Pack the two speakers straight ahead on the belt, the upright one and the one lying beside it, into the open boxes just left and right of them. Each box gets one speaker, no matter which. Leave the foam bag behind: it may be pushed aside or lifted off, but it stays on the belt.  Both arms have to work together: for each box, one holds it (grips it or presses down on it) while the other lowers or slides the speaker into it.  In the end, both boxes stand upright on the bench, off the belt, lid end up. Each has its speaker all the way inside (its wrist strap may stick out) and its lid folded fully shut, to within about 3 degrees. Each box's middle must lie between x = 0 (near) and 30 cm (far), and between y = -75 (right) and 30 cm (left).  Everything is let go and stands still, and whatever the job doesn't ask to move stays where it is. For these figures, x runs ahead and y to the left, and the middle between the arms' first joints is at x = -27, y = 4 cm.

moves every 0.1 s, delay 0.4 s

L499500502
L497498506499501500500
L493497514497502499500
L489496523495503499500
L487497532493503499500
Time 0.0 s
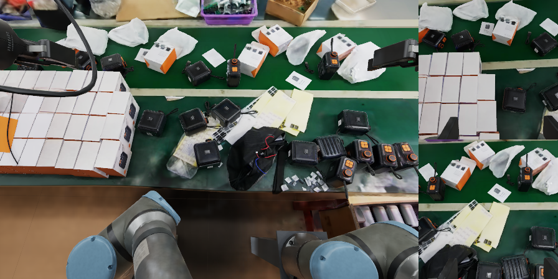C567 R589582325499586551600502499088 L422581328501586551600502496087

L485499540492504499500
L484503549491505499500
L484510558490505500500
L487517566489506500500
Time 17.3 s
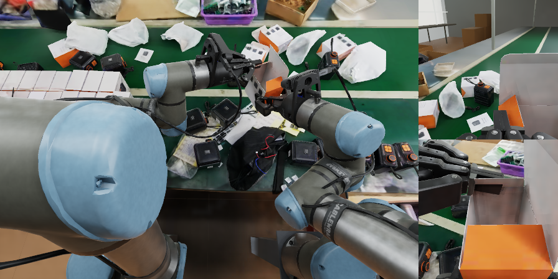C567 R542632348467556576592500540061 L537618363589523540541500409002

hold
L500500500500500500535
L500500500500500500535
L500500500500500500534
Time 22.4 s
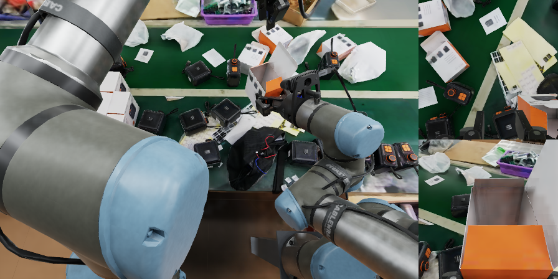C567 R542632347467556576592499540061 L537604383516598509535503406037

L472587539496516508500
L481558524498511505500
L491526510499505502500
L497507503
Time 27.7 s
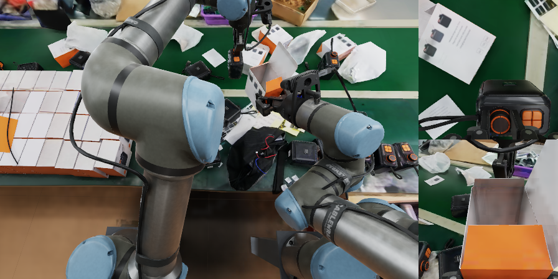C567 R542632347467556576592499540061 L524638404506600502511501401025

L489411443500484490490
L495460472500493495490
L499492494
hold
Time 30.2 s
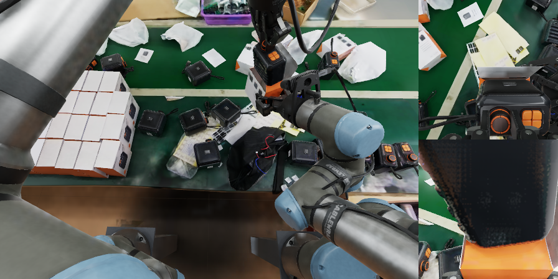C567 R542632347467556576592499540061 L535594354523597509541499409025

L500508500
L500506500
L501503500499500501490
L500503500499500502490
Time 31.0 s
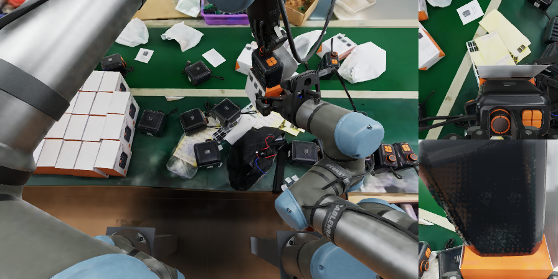C567 R542632347467556576592499540061 L535598354522597508541498409025

L504505501497500506490
L504504501497500506490
L504504501498500505490
L503503501498500504490
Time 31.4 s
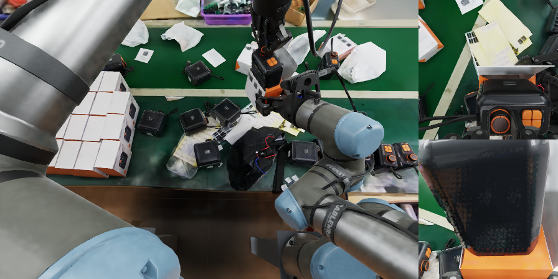C567 R542632347467556576592499540061 L536599354512599504541499409025

L502503501
L502503500499500502490
L502504500499500502490
L502504500
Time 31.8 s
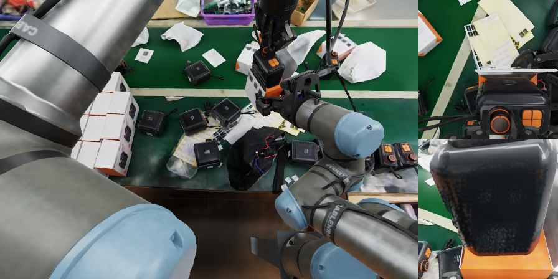C567 R542632347467556576592499540061 L537600355506600502541499409025

L502504501499500502490
L502504500499500503490
L502504500499500503490
L502503500
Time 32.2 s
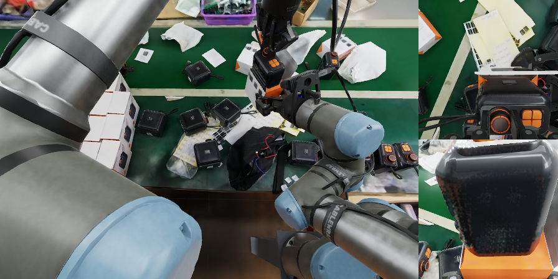C567 R542632347467556576592499540061 L537601355504600500541499409025

L501504500499500502490
L502504501
L502504501498500503490
L502504500
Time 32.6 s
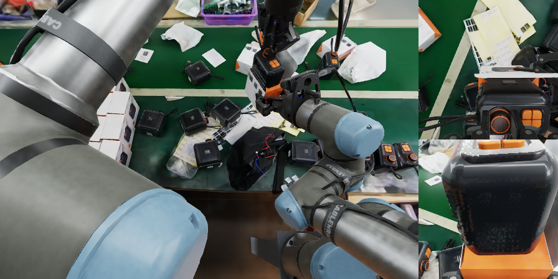C567 R542632347467556576592499540061 L538602355502600500541499409025

L501503500
L501502500
hold
hold
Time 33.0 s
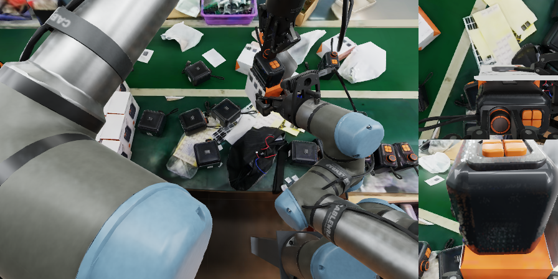C567 R542632347467556576592499540061 L538602355499600498541499409025

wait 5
L500503500
L500506500
L500511500
L500514500
L500515499
L500514499
L500508499
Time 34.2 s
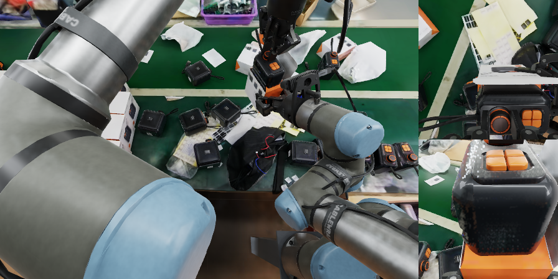C567 R542632347467556576592499540061 L539605356498600498541499409025

L500507500
L500507500
L500509500
L500508500
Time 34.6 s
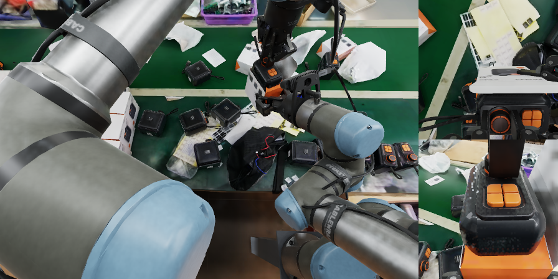C567 R542632347467556576592499540061 L539611355498600498541498409025

L500507500
L500507499
L500506499
L500505499
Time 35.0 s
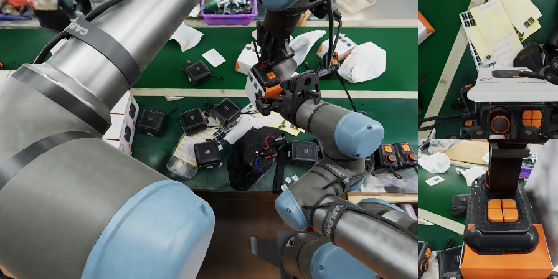C567 R542632347467556576592499540061 L539614356498600498541499409025

L500504500
L500504500
L500504500
L500504500
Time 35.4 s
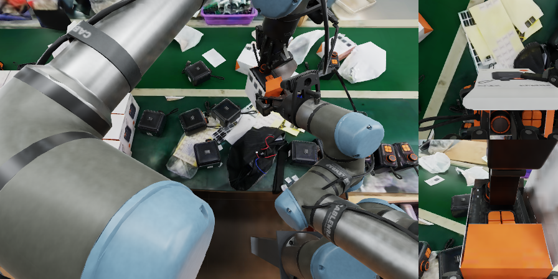C567 R542632347467556576592499540061 L539617355498600498541499409025

L500504500
L500503500
L499503500
L499502500
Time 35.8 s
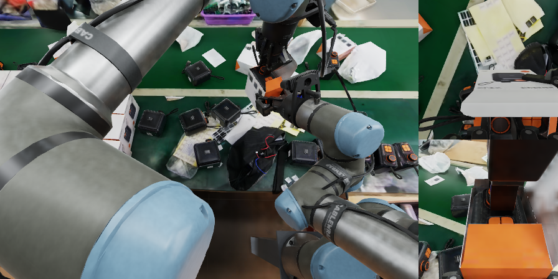C567 R542632347467556576592499540061 L539618355498600498541499409025

L500502500
L500502500
L500503500
L499503500
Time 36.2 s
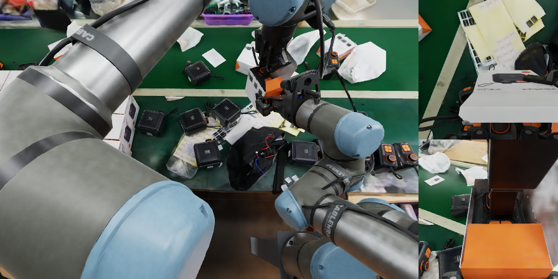C567 R542632347467556576592499540061 L539619355498600498541499409025

L500502500
L500503500
L500503500
L500503500
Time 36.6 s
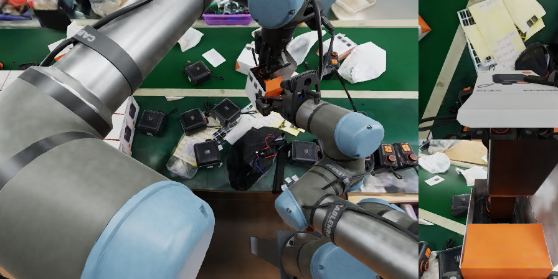C567 R542632347467556576592499540061 L539620356498600498541499409025

L500503500
L500502500
hold
hold
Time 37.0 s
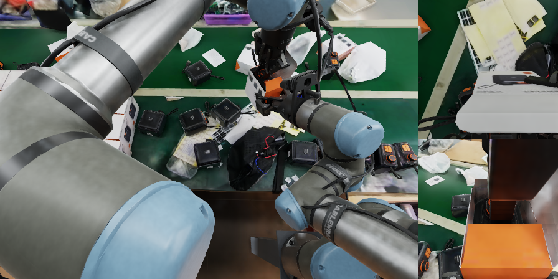C567 R542632347467556576592499540061 L539621356498600498541499409025

hold
hold
hold
L500500500499500500514
